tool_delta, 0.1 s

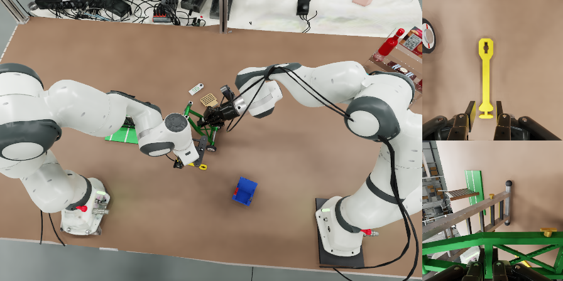R -35 1029 515, -86 47 -21, 50 86 -11, 11. L -108 1104 380, -1 100 -1, -24 -1 -97, 31. Camera 1162, 1 92 39, 100 -1 0

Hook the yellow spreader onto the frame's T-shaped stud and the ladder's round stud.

R500500500500500500490 L503498522501501500499
